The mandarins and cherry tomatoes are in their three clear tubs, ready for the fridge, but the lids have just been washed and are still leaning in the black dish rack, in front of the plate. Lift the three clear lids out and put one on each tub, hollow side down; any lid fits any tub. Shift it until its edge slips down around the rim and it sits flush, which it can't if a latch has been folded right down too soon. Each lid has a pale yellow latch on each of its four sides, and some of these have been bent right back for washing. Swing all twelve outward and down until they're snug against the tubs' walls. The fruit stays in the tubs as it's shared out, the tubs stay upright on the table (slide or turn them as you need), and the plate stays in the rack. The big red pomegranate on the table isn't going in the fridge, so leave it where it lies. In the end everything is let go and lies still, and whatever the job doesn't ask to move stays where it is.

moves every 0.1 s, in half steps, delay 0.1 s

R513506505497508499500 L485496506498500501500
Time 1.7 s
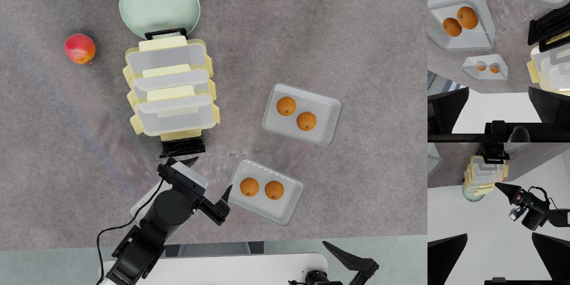C592 R538633194431523568428471437093 L497665231554572543424521561092

R527514511496516498500 L470492513494502502500
R561532521489536495500 L433478529488504504500
R588546529484552494500 L407472538484506501500
R606556534479560495500 L389480540480506499500
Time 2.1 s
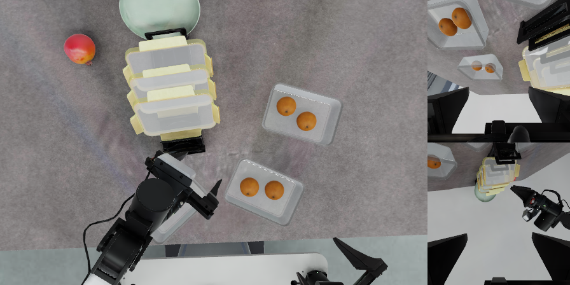C592 R548638198446528580416470455093 L486661237553575540423524559092

R612560535478560496500 L390490537479506498500
R614560535478558496500 L396512536480506492500
R614560535478554496500 L397526535484506487500
R614560535478550496500 L401548537487506482500
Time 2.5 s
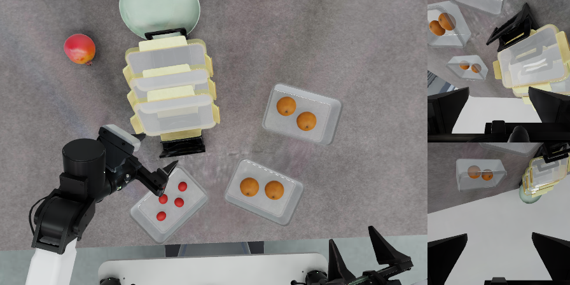C592 R569650205480542589405468494093 L464662246557577531424534555092

R615556537478546496500 L405560539491504480500
R617554538478544496500 L423568536494504480500
R615554537479540495500 L435570533496504481500
R612552535479536495500 L463564528500504483500
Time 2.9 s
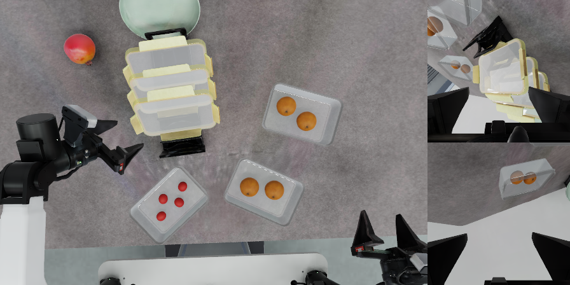C592 R591661212505556583408471526093 L446675253565571527428546553092

R609550534481534496500 L481560525501502484500
R593538528485526496500 L505550518502502489500
R579524526489522495500 L516544513503502493500
R554510518492514496500 L517528507
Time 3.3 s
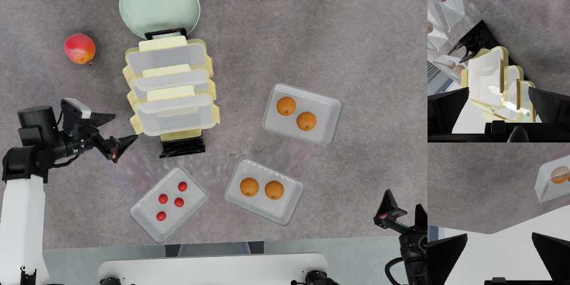C592 R606671217519565573413476544093 L444685256568568527430549553092

R538504513495510496500 L518518505
R519498506 L510508500
R511496505 L507504500
R507494503 L506502498
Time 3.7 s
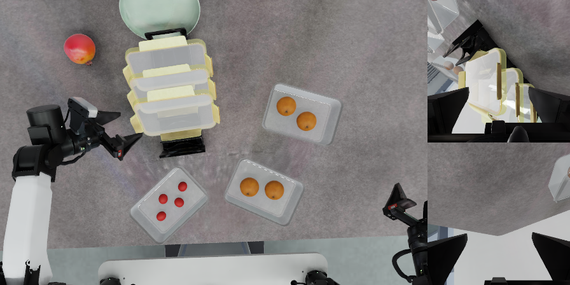C592 R612673218523568570416478549093 L446688257569567528431548553092

R507494503 L506502498
R507494503 L506502498
R505494504 L506502498
R505494504 L506502498
R505494504 L506502498
R505494504 L505502497
R505494504 L505502497
R505494504 L504500499
R504496502 L504500499
L503500498
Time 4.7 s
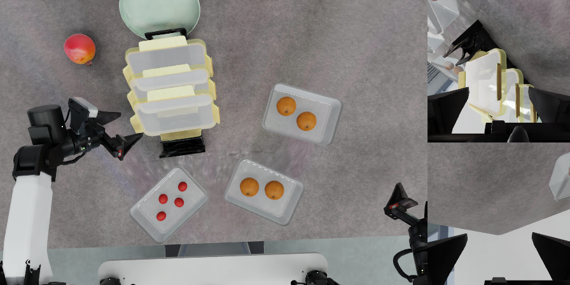C592 R612672219524567570416478549093 L446689257569567527431549553092

L503498498
L504498499
L504500499
L504500499
L504498499
L503498498
L503498498
L504498499
L504498499
L504498499
L503498498
L503498498
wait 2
L513508501499500498460
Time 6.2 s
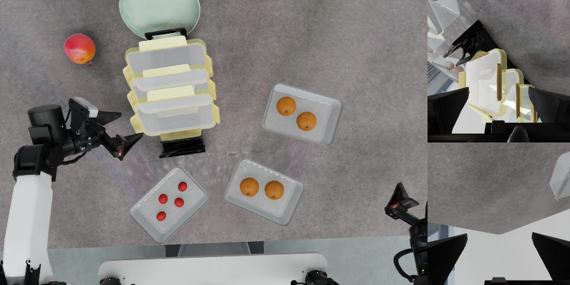C592 R613672219524567570416479549093 L446689257569567527431549553092

L523518501497500499460
L524522503497498499460
L519520504498496501460
L511516505499496503460
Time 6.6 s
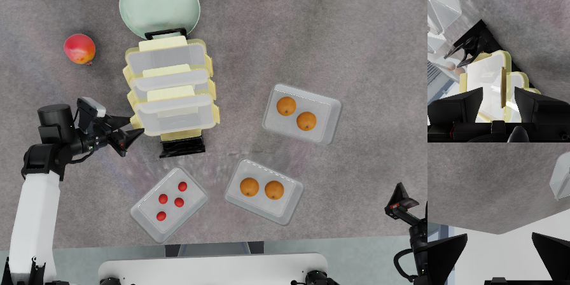C592 R613672219524567570416479549093 L450691257570566526432551553040

L505512504501498502468
L504506502500498500485
L504506499500500500493
L504504499498500501493
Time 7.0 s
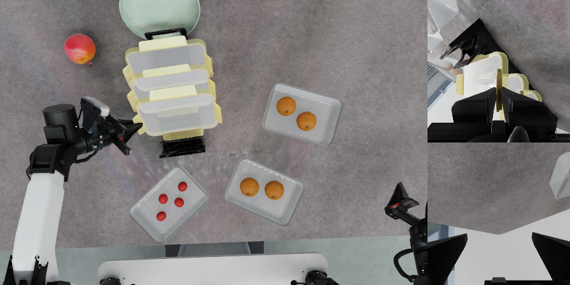C592 R613672219524567570416479549093 L451693258569566528431551552008

L503504501498500501493
L502494499
L497484499
L493458497
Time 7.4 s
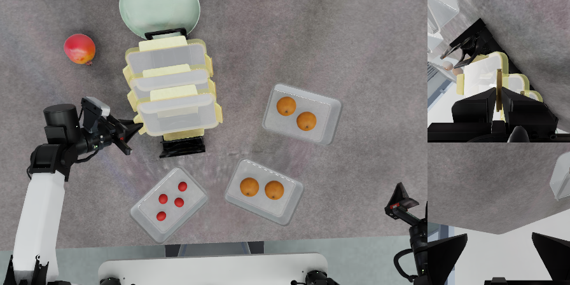C592 R613672219524567570416479549093 L451692258569567527431551551008

L491434497
L485416496
L485406496
L488406486502500496493
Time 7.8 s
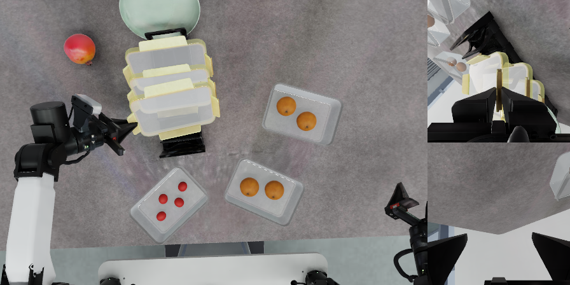C592 R613672219524567570416479549093 L449679258568568527430551550008

L491408477498498494493
L495404457494492487493
L500398444492488481493
L504398429487484475493
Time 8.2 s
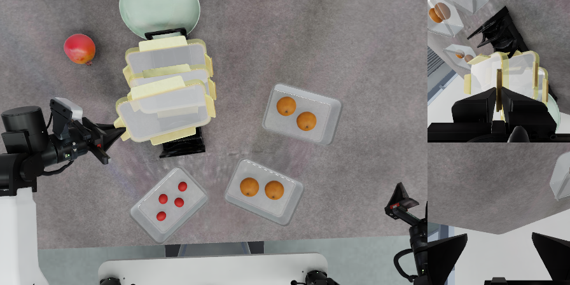C592 R613672219524567570416479549093 L447663252570566529430555545008

L507404419482482471493
L511420410475478464493
L513430403472476459493
L520446399464476452493
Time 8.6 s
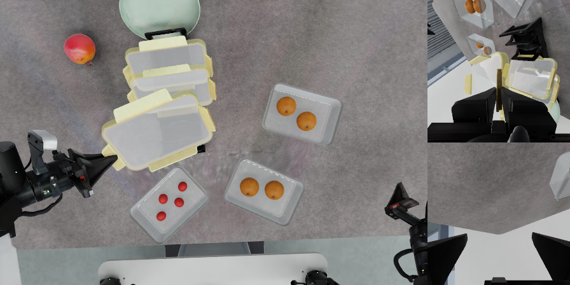C592 R613672219524567570416479549093 L448649235577556530437573526008

L523456396464476447493
L522468402463480450493
L521472410466484455493
L516480425471488462493
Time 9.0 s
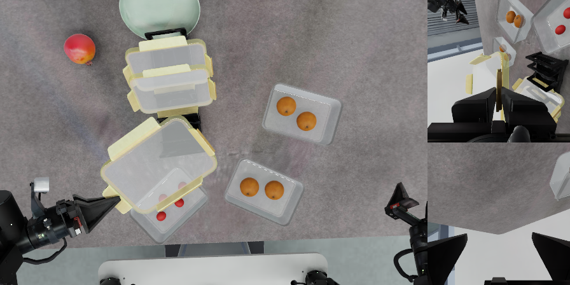C592 R613672219524567570416479549093 L452646218586542530456590501008

L514486437476490465493
L510490452483494473493
L509488460488498479493
L506488474494500485493
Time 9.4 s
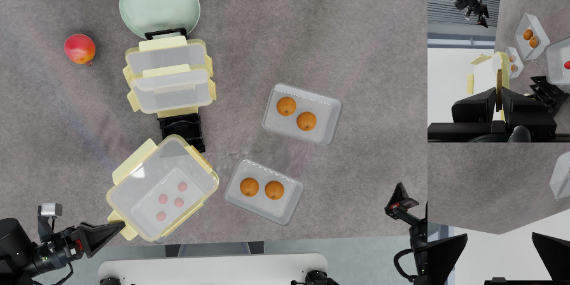C592 R613672219524567570416479549093 L454645207590531530473595482008

L505488479498500490493
L504488488503500493493
L503488493505500497493
L502488496505502497493
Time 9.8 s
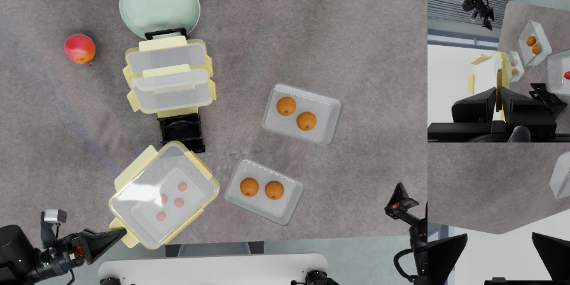C592 R613672219524567570416479549093 L455645204591528530478595478008

L501490497505502497493
L502490496506502498493
L502490496506502498493
L502490496506502498493
L502490496506502498493
L502490496506502498493
L502490496506502498493
L502490496506502498493
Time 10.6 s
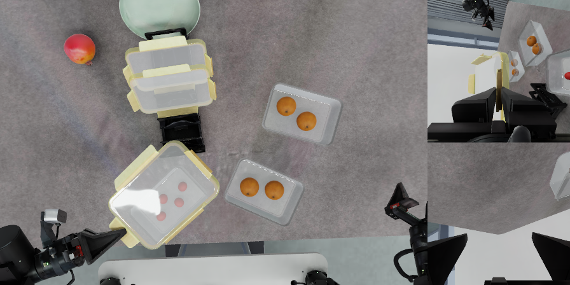C592 R613672219524567570416479549093 L455645204591527530479595478008

L502492499
hold
hold
hold
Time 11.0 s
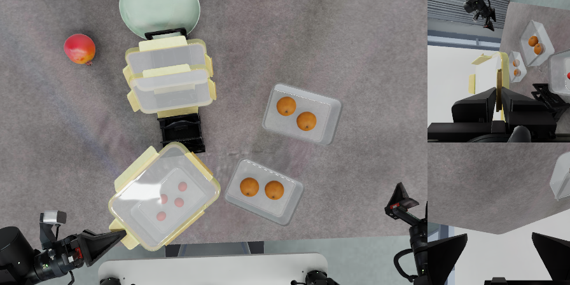C592 R613672219524567570416479549093 L455644204592526530479596480008

L502508496493498505493
L504518492487496509493
L507544483471494525493
L510566476457492537493
L509580472451494546493
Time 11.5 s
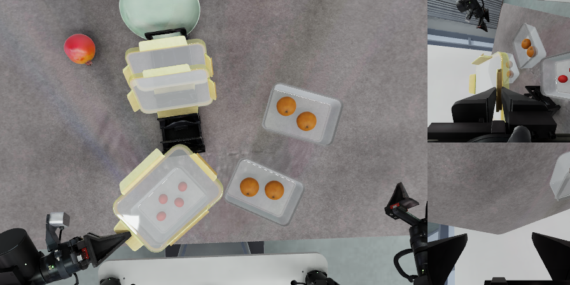C592 R613672219524567570416479549093 L458650200588540526469589468008

L508584470451496549493
L503584476461498542493
L499582481471500535493
L489580488483500521493
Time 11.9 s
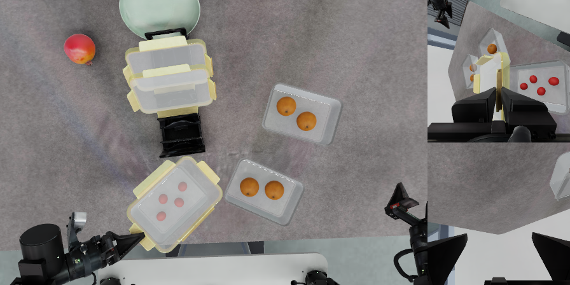C592 R613672219524567570416479549093 L460661196576563514450571451008

L483580490492498513493
L469572487499498506493
L460562484504498502493
L467550477
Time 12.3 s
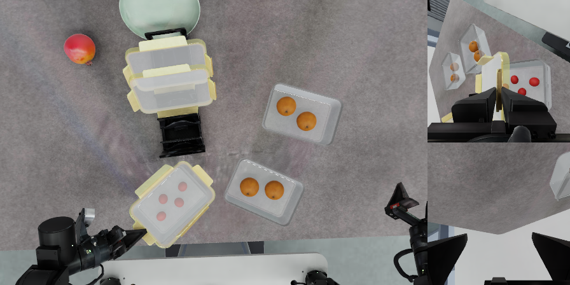C592 R613672219524567570416479549093 L456676193574567511447567448008

L475546471502500503493
L482538471
L488534472
L484532480
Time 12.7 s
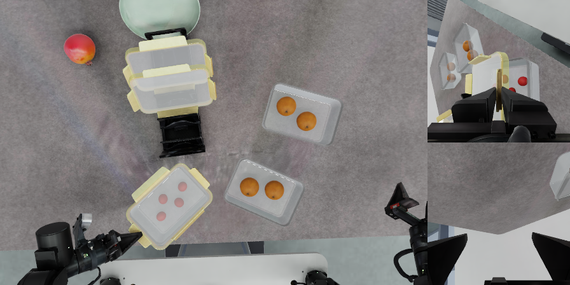C592 R613672219524567570416479549093 L453682188574566513447568450008

L478534486
L475536485495498503493
L477536482493500505493
L482536481495500506493
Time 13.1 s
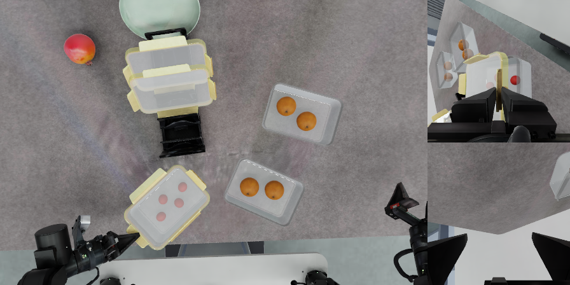C592 R613672219524567570416479549093 L450687186574566513448569450008

L486536483495500506493
L489540488496498505493
L490542490496500505493
L493536493493500505493
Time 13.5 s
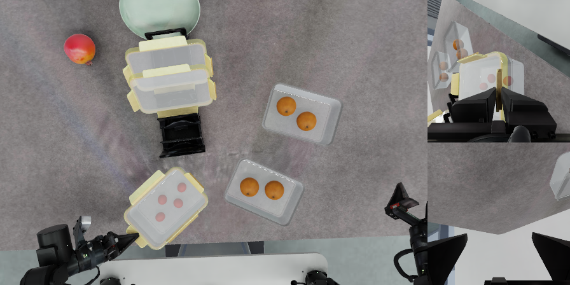C592 R613672219524567570416479549093 L448692185574566513448569450008

L493528493493500505493
L494520495496498505493
L494514492496498505493
L493512493495498506493
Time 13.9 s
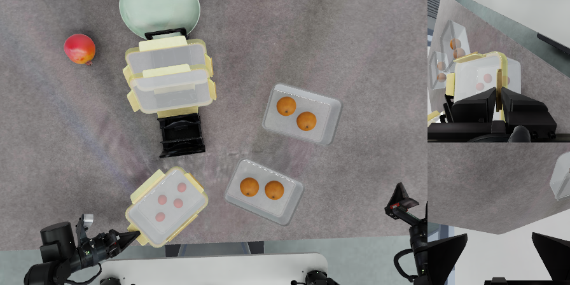C592 R613672219524567570416479549093 L448694185575565513448570450008

L493512493493498507493
L492512491493498507493
L492512491493498507493
L493512493493498507493
L493512493493498507493
L492512491493498507493
L492512491493498507493
L492512491493500507493
L492512491493500507493
L492512491493498507493
L492512491493498507493
L492512491493498507493
L492512491492498506493
L493512493492498506493
L494512492493498507493
L493512490493498507493
L492512491493498507493
